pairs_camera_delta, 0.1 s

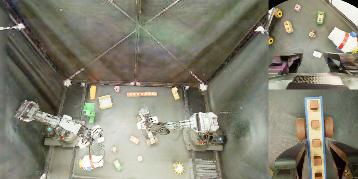R 77 232 1203, -16 -4 99, 94 -31 14, 31. L -223 309 976, 27 51 82, -73 66 -17, 51. Camera 1244, 2 -44 -90

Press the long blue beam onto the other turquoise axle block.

R: position x=+1 y=+4 z=-5 rotation rx=+0.7 ry=-0.3 rz=-0.4 grip=-31 | L: rotation rx=+0.1 ry=+0.1 rz=+0.0 grip=+1
